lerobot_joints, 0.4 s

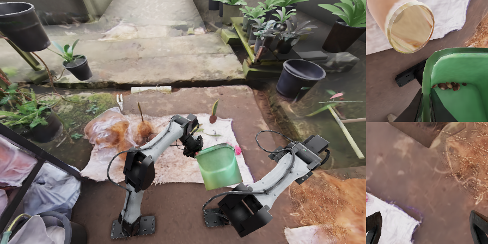R joints -63 74 74 -63 0 0, 138 -487 215, 21 -40 -89, -89 -46 0, 94. L joints -41 121 112 -81 44 -34, 233 -136 167, -46 -53 -72, 4 -82 58, 8. Camera -68 -32 842, 63 -4 -78, -9 -100 -3
{"right_j1.pos": -62.8, "right_j2.pos": 74.1, "right_j3.pos": 73.9, "right_j4.pos": -63.1, "right_j5.pos": -0.1, "right_j6.pos": 0.2, "right_grip.pos": 96, "left_j1.pos": -41.0, "left_j2.pos": 121.5, "left_j3.pos": 112.0, "left_j4.pos": -80.8, "left_j5.pos": 44.2, "left_j6.pos": -33.8, "left_grip.pos": 8}

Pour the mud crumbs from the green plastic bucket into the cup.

{"right_j1.pos": -62.8, "right_j2.pos": 74.1, "right_j3.pos": 73.9, "right_j4.pos": -63.1, "right_j5.pos": -0.1, "right_j6.pos": 0.2, "right_grip.pos": 96, "left_j1.pos": -40.5, "left_j2.pos": 122.2, "left_j3.pos": 110.3, "left_j4.pos": -79.5, "left_j5.pos": 48.9, "left_j6.pos": -36.7, "left_grip.pos": 0}
